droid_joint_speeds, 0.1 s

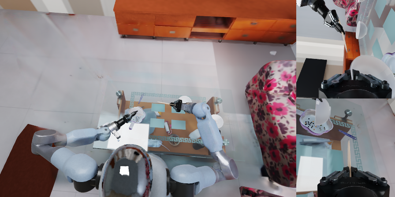R joints -39 37 12 102 -2 -14 -63, 516 -200 161, 41 55 -73, 90 -10 43, 5. L joints 11 -28 75 -107 27 10 -37, 438 53 139, 68 -73 -8, -13 -1 -99, 7. Camera 46 -43 1226, 43 1 -90, 8 -100 2

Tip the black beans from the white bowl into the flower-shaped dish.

[0.00, 0.00, 0.00, 0.00, 0.00, 0.00, 0.00, 1.00, 0.03, 0.01, 0.01, 0.00, 0.07, 0.09, -0.06, 1.00]
